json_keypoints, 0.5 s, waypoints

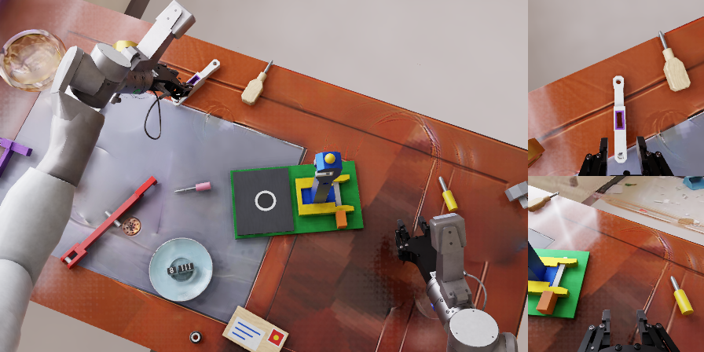R 467 -202 68, 71 43 -56, 51 -86 -1, 31. L 585 301 70, 49 -21 -85, -39 -92 0, 34. Camera 149 -37 1093, 29 11 -95, 35 -94 0
{"right": {"points": [382.8, -253.4, 135.2, 454.4, -180.3, 67.7, 480.4, -223.6, 67.3]}, "left": {"points": [526.2, 326.0, 172.3, 574.2, 276.2, 70.5, 595.2, 325.9, 70.4]}}

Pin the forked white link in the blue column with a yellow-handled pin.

{"right": {"points": [441.1, -348.5, 119.9, 504.8, -274.1, 46.0, 534.0, -317.2, 46.0]}, "left": {"points": [543.6, 321.0, 165.3, 587.2, 273.4, 60.7, 608.4, 322.1, 60.9]}}
